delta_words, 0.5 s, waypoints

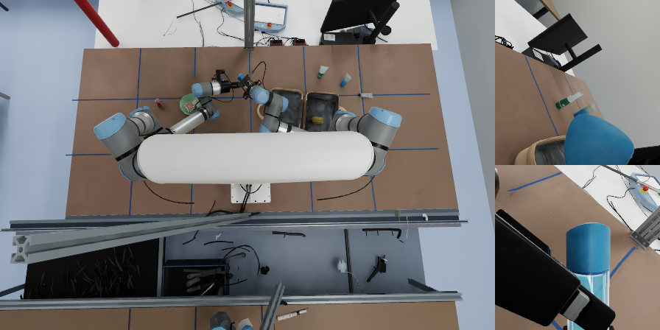R 15 1403 738, -14 79 60, 71 -34 62, 35. L -8 1384 752, 93 26 27, 36 -83 -42, 39. Camera 1620, 0 98 18, 100 0 0

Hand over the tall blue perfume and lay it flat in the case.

R close 35 L right 0 open 18
